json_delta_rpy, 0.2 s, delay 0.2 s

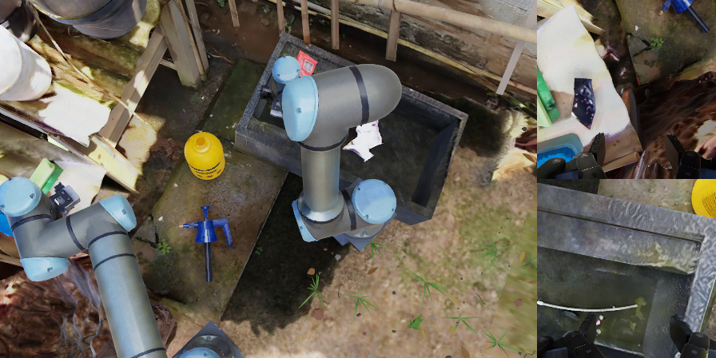R 435 -399 240, 9 -4 -99, 84 54 5, 76. L 490 328 538, 4 18 -98, -100 1 -4, 64. Camera 23 51 1727, 17 -16 -97, -69 -72 0

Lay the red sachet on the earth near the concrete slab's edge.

{"right": {"position": {"x": 14.4, "y": -48.4, "z": 5.3}, "rotation": {"roll": 0.5, "pitch": -0.5, "yaw": -1.8}, "grip": 0.90}}
